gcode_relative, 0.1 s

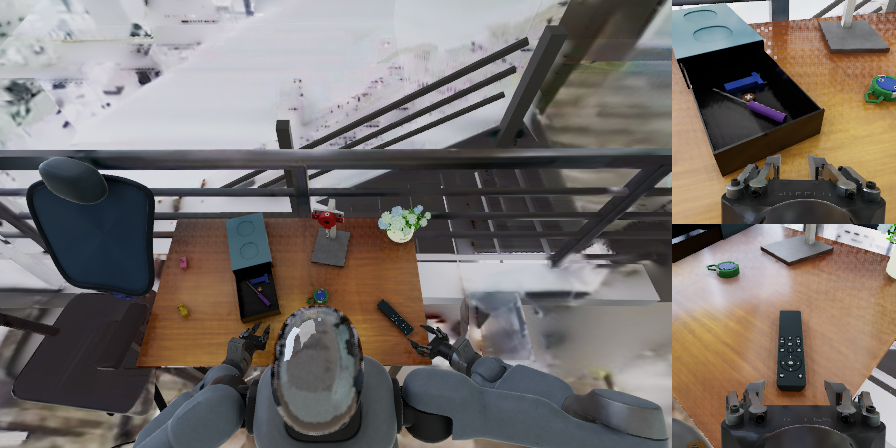R 265 -290 38, 58 51 -64, 66 -75 1, 65. L 303 230 28, 74 -19 -64, -25 -97 0, 31. Camera -94 -32 1268, 55 1 -84, -1 -100 -1

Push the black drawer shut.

T1 G91 G1 X0.0 Y0.0 Z0.0 A0.0 B0.0 C0.0 S65.6
T2 G91 G1 X8.7 Y2.4 Z0.0 A0.0 B0.0 C0.0 S31.7
